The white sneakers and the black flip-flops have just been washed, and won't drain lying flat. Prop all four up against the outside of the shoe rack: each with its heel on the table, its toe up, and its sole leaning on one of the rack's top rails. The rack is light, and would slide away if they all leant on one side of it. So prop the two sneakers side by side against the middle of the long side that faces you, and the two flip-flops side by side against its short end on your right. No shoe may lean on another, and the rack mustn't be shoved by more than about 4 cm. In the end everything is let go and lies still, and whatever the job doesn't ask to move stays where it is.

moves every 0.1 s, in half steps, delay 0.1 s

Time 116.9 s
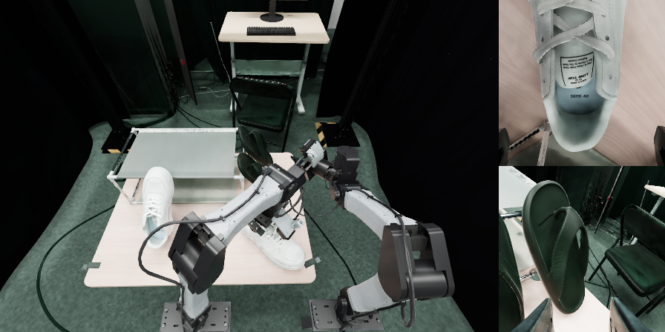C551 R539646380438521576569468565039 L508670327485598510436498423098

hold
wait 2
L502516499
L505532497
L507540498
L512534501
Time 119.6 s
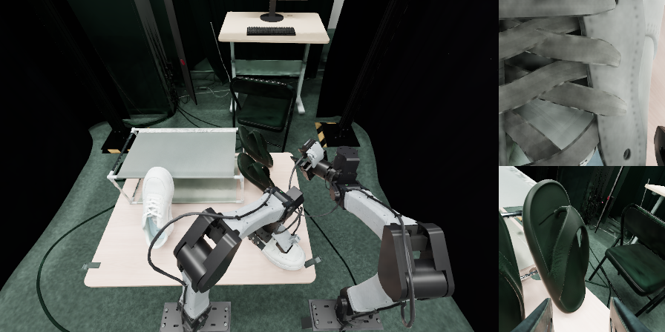C551 R539647380438521576569468565039 L510692324485598509435497424098

L505508506
L503508503
L501504502
hold
hold
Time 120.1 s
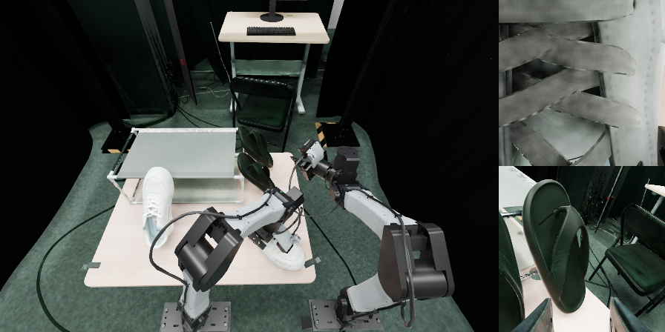C551 R539647380438521576569468565039 L510693324485598510436498423098

hold
L498500499500500500460
L498500499500500500460
L500500500500500500460
L500500500500500500460
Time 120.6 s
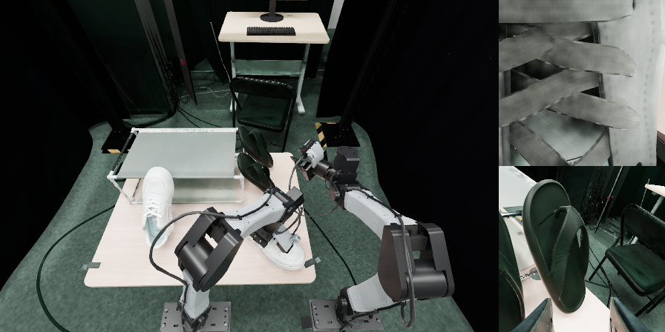C551 R539647380438521576569468565039 L510693324485598510436498423082

L500500500500500500460
L501474502502500499490
L503448503
L497412503504492493490
L493378504508486488490
L482376503513472477490
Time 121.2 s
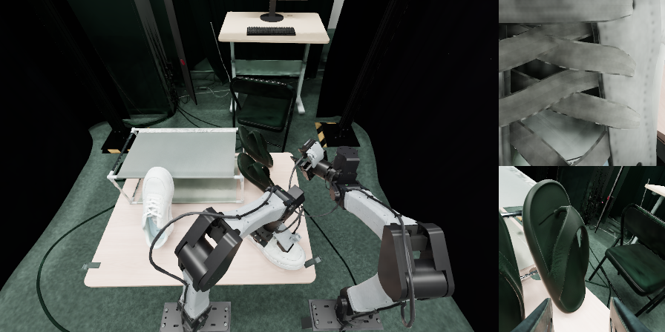C551 R539647380438521576569468565039 L510690324484598509437497423082

L470380497517464472490
L457400498516456467490
L455420497515454469490
L456440493513452469490
L461446497514452467490
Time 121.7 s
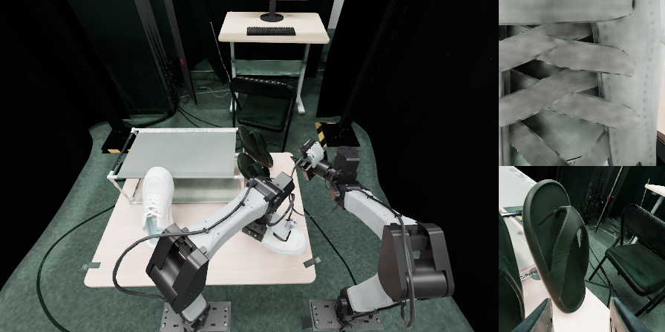C551 R539647380438521576569468565039 L504674324495599515456511411082

L466446502518452461490
L470442510522452461490
L473442513525454459490
L475444515527454458490
L474448517527454458490
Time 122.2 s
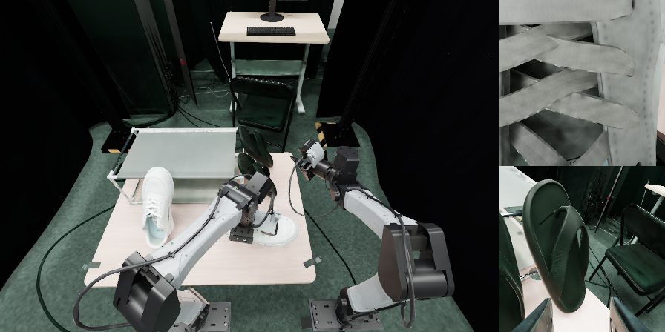C551 R539647380438521576569468565039 L493670321503598520487520403082

L473448519529454459490
L474446524529454459490
L474446526531454459490
L473444527533454458490
L473444529533454458490
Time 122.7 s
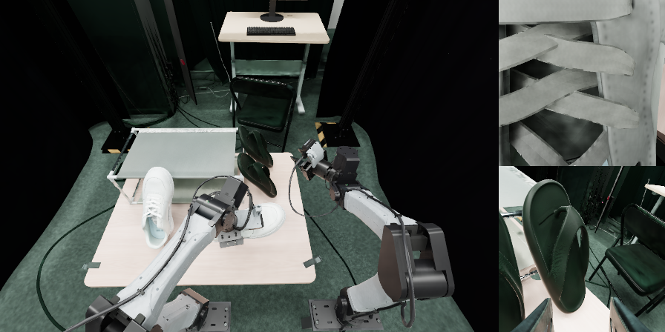C551 R539647380438521576569468565039 L483668320510595530520528406082

L472444531535454458490
L471442533537456459490
L471442535539456459490
L470440537539456459490
L469438541541456460490
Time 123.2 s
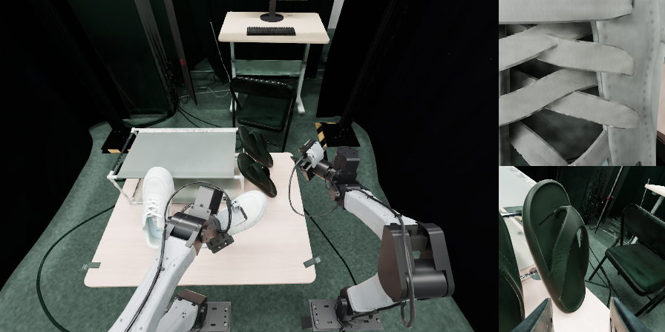C551 R539647380438521576569468565039 L473667319514590542553529420082

L469438543542456463490
L468438545544458463490
L468436545544458465490
L465438546544458465490
L463440547543456467490
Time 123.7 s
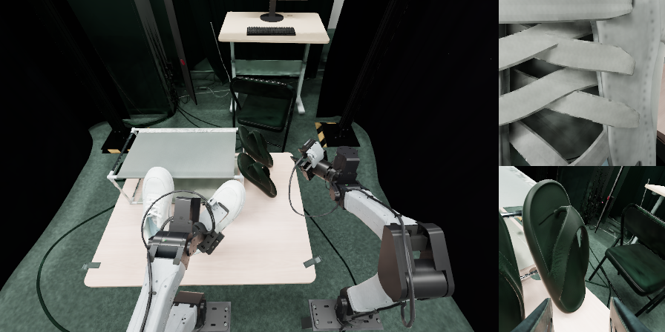C551 R539647380438521576569468565039 L464667319512584553579524444082

L465444548543458469490
L467444549541462473490
L468444551543464475490
L468444553542464477490
L466446559544464478490
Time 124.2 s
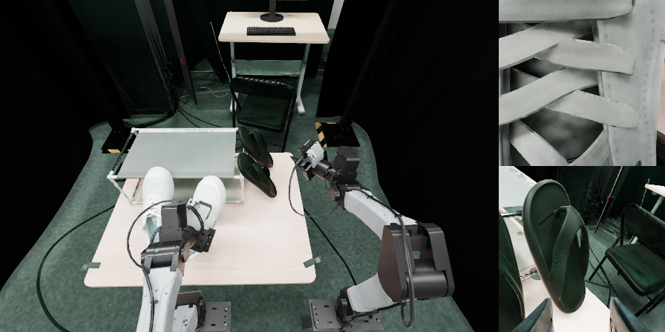C551 R539647380438521576569468565039 L456671320507580559595513471082

L467444563543468481490
L475438562543476488490
L481434565542484492490
L485436566541488495490
L483438566538488497490
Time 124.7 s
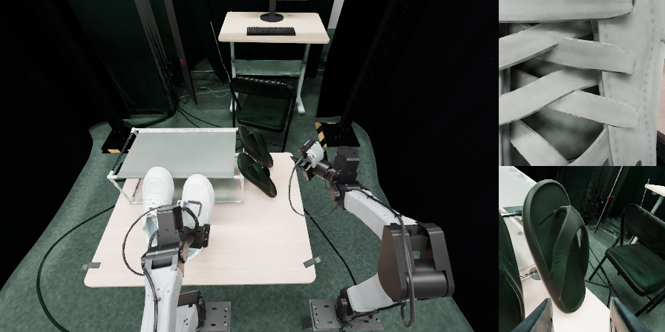C551 R539647380438521576569468565039 L452673323503578563599504490082

L484440562536490498490
L482436561538490499490
L482436561537490501490
L480438561537490501490
L482436555537492503490
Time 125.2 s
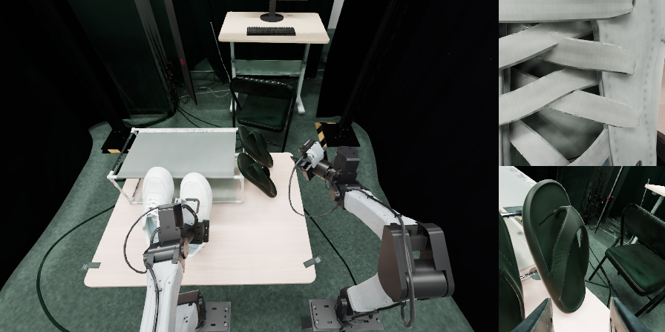C551 R539647380438521576569468565039 L451676326503577563600500496082

L485432552536494504490
L486430548536496506490
L486428548536498506490
L486430546535498508490
L486430546535500508490
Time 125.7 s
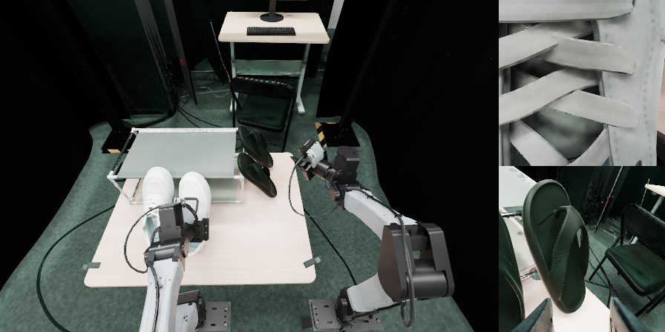C551 R539647380438521576569468565039 L450676327502577564600499499082

L487432542533500508490
L489438538529500507490
L493446531525500505490
L495454525520500504490
L497466518514500502490
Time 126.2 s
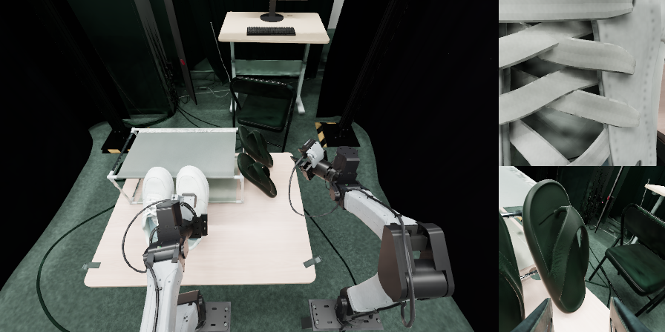C551 R539647380438521576569468565039 L449671331500570571600501499082

L499480512508500502490
L499494504
hold
L501506498
L501506498
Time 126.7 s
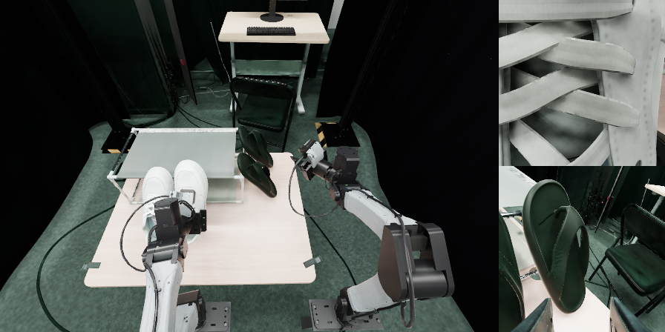C551 R539647380438521576569468565039 L449667333499566575600502500082

L501504498
L501506498
L501504498
L501504498
L501504498
L502504499
L501504498
L502504499
L501504498
L502522499
L501536498
L501546498
L501542498
L502534501
L501526504
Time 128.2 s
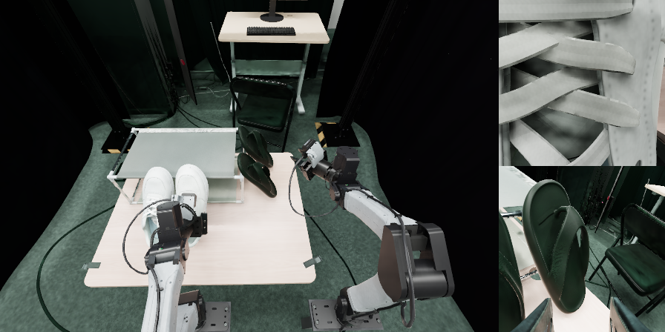C551 R539647380438521576569468565039 L449672332499567574600502500082

L499528504
L499530502
L500526500
L502526501
L502528501
